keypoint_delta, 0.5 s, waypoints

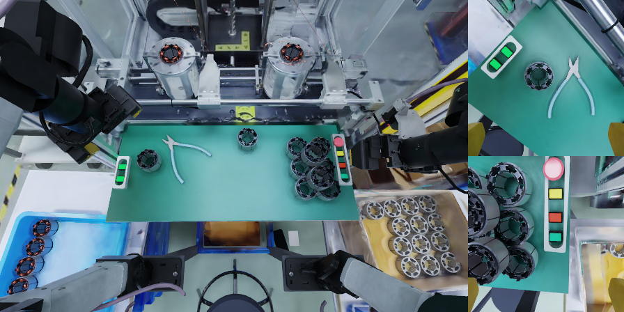R 324 456 158, -14 97 19, 99 14 0, 94. L -244 387 196, -9 97 22, 69 -10 72, 91. Camera 591, 0 94 34, 100 0 0

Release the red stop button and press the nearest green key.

done
